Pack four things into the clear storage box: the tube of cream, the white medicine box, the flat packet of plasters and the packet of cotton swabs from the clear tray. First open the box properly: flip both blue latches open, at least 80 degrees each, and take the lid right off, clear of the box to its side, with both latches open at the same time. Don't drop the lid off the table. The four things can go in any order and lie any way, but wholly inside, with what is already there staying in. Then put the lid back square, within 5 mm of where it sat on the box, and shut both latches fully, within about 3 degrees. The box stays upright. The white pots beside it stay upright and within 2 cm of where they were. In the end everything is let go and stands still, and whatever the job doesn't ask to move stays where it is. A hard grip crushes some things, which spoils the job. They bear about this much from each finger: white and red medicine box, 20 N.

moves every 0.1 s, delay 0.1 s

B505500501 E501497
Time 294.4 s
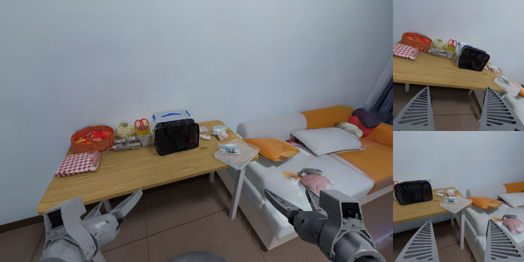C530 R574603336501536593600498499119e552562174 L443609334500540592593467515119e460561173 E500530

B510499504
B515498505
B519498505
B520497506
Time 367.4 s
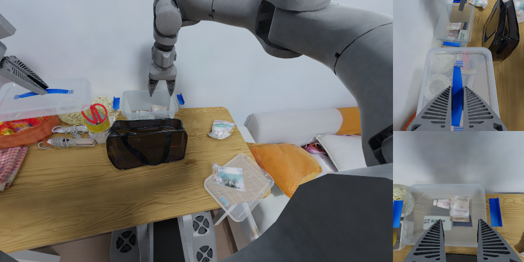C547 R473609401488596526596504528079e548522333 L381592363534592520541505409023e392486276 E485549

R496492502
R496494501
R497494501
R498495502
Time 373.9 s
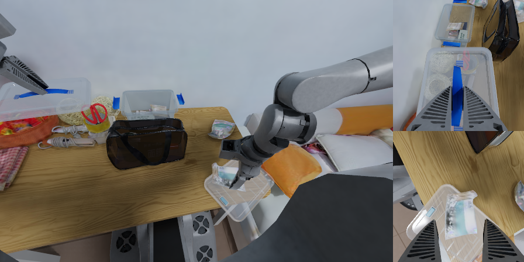C547 R553634320502598519514481597105e616510300 L380592363534592520541505409023e392486276 E485549

R501508496
R501508497
R500508496
R500508495
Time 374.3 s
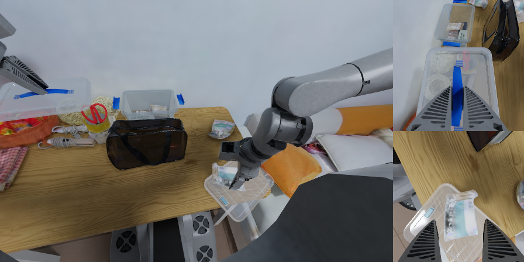C547 R553636319502598518514481597105e616511301 L380592363534592520541505409023e392486276 E485549

R500505497
R500503498
R500502498
R500502497
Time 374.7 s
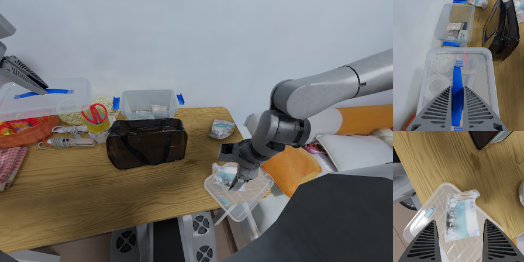C547 R553637320503598518514481597105e616511301 L380592363534592520541505409023e392486276 E485549

R500502496
R500502496
R499501497
R500501497
hold
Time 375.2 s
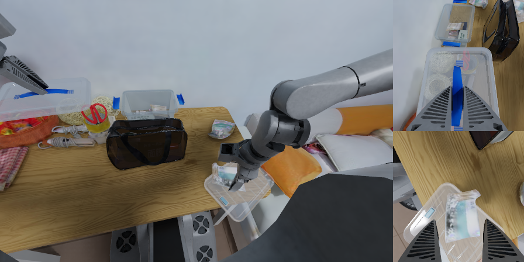C547 R553637319502598518514482597105e615511301 L380592363534592520541505409023e392486276 E485549

hold
R501505502499499499500
R501509505499497499500
R500514508
R501518505e499512502
R501520503e500515501
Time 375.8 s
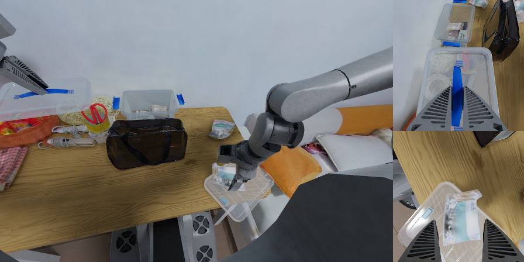C547 R553642321502598518511482598105e614512303 L380592363534592520541505409023e392486276 E485549

R503520500
R502517501
R500513503
R499507502500499500495
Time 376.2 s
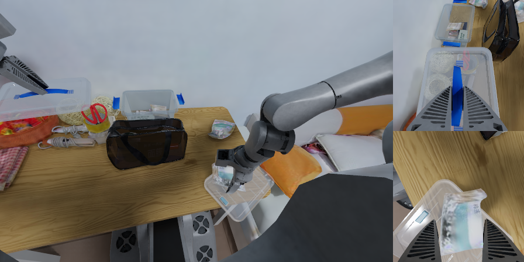C547 R554649322503599517512483598105e613517305 L380592363534592520541505409023e392486276 E485549

R499502502500499500495e502504498
R499500503501500501494e503504497
R503501500500500500494
R500499501500500500494
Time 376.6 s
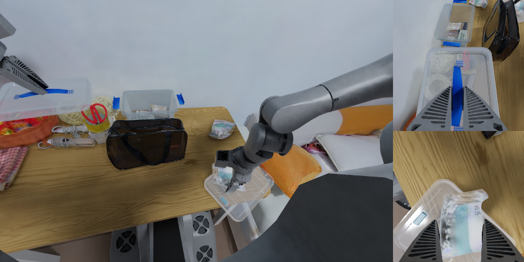C547 R554650322502599517511483598098e613518305 L380592363534592520541505409023e392486276 E485549

R498498504501500500494
R499499502501500500494
R501500499500500500494
R500500498499500500494
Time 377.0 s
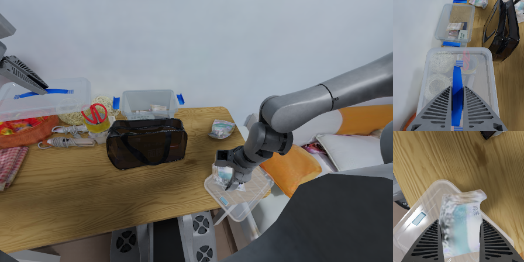C547 R554650322502598517511483598087e613518305 L380592363534592520541505409023e392486276 E485549

R500500500500500500494
R500500502501500500494
R500500501500500500494
R500500499500500500494
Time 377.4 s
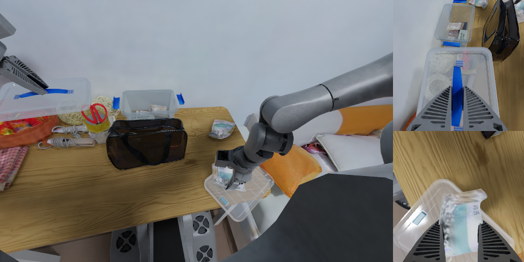C547 R554650322502598517511483598079e613518305 L380592363534592520541505409023e392486276 E485549

R500500500500500500494
R500500500500500500494
R500500500500500500494
R500500500500500500495
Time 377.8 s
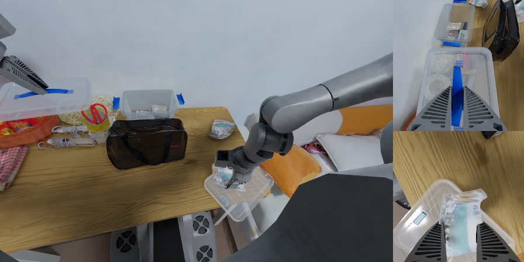C547 R554650322502598517511483598073e613518305 L380592363534592520541505409023e392486276 E485549

R500500500500500500495
R500495499500500500507
R500490498
R501482496
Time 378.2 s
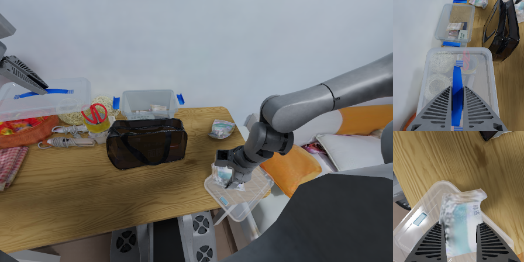C547 R553648322502598518511482598073e614517304 L380592363534592520541505409023e392486276 E485549

R502477496
R502485499
R502495500
R503499498
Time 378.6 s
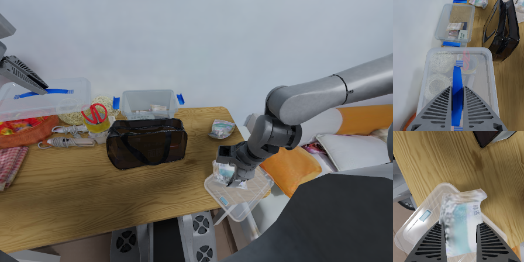C547 R553643321501598518511482598073e615515302 L380592363534592520541505409023e392486276 E485549

R503500498
R503500498
R503500498
R502500499
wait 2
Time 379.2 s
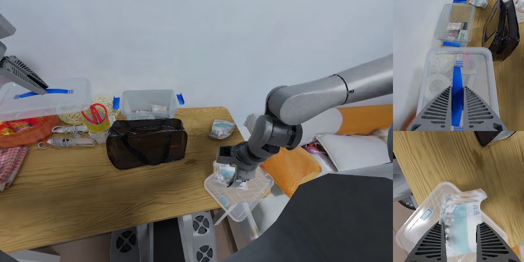C547 R553642321502598517511483598073e615514302 L380592363534592520541505409023e392486276 E485549

hold
R495484518500498500500
R489469535501496500500
R487469544503495501500
R488477539503496501500
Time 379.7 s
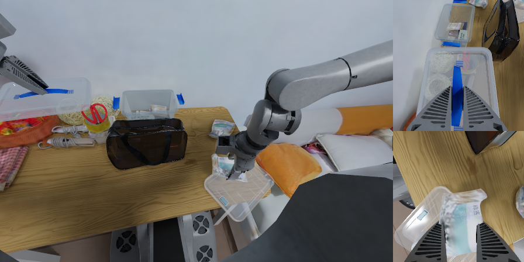C547 R550636327501599516508484598073e613510304 L380592363534592520541505409023e392486276 E485549

R488480536502497500500e487477513
R492487525e489481511
R487489528502497501500
R483489531502497501500
